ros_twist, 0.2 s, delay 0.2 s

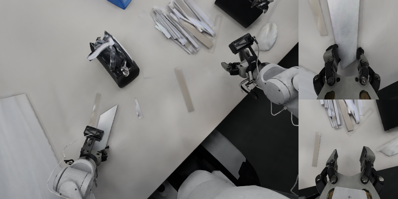R 272 -436 115, 59 -16 -79, -26 -97 0, 73. L 398 188 14, 16 -25 -96, -88 -48 -2, 53. Camera 350 -67 853, 5 -5 -100, -70 -71 0

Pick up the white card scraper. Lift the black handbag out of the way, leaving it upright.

right_twist: {linear: {x: 0.000, y: 0.000, z: 0.000}, angular: {x: 0.00, y: 0.00, z: 0.00}}
right_gripper: {position: 0.072}
left_twist: {linear: {x: -0.112, y: -0.091, z: 0.001}, angular: {x: -0.02, y: 0.00, z: 0.49}}
left_gripper: {position: 0.051}
